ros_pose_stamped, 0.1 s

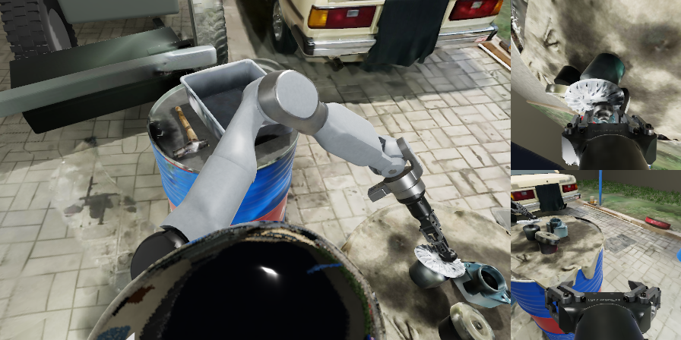R 297 -474 168, 77 30 -57, 36 -93 -1, 102. L 604 9 102, 15 -78 -61, 78 47 -42, 39. Camera -20 -39 866, 37 54 -75, 83 -56 0
right_pose: {position: {x: 0.2969, y: -0.4738, z: 0.1681}, orientation: {x: -0.872, y: -0.158, z: -0.455, w: 0.087}}
right_gripper: {position: 0.1018}
left_pose: {position: {x: 0.6041, y: 0.0091, z: 0.1015}, orientation: {x: 0.362, y: 0.821, z: -0.365, w: 0.249}}
left_gripper: {position: 0.0391}

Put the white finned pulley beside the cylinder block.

left_pose: {position: {x: 0.6053, y: 0.0129, z: 0.0975}, orientation: {x: 0.362, y: 0.822, z: -0.362, w: 0.249}}
left_gripper: {position: 0.0000}
